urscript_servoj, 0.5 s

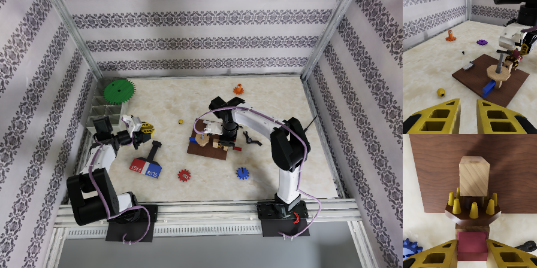R joints 37 110 86 -66 1 -41, 290 -97 81, 0 -2 -100, 98 -22 1, 21. L joints 18 73 35 -6 73 42, 295 221 185, 46 -86 -21, -88 -47 1, 12. Camera -177 22 957, 50 0 -87, -2 -100 -1
servoj([0.6456, 1.9274, 1.4997, -1.1525, 0.0214, -0.7231]) # right
rq_move(197) # right
servoj([0.3155, 1.2796, 0.6169, -0.1056, 1.2769, 0.7320]) # left
rq_move(223) # left

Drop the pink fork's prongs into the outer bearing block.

servoj([0.6475, 1.9199, 1.4932, -1.1531, 0.0212, -0.7211]) # right
rq_move(156) # right
rq_move(224) # left
